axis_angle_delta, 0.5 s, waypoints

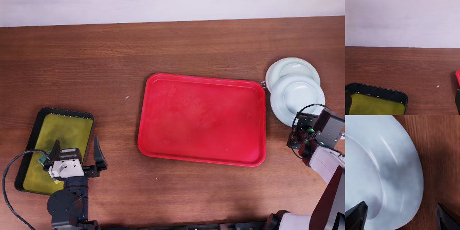R 320 -382 41, 63 -15 -76, -74 18 -65, 62. L 244 268 181, 99 8 -7, 8 -100 -1, 96. Camera 29 28 902, 37 -1 -93, -4 -100 0

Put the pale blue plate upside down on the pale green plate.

right position: 1.6 -1.5 0.0; rotation: -0.13 -0.99 0.05 5.9; gripper: 6.2
left position: 0.0 0.0 0.1; rotation: -0.02 -0.98 -0.19 0.1
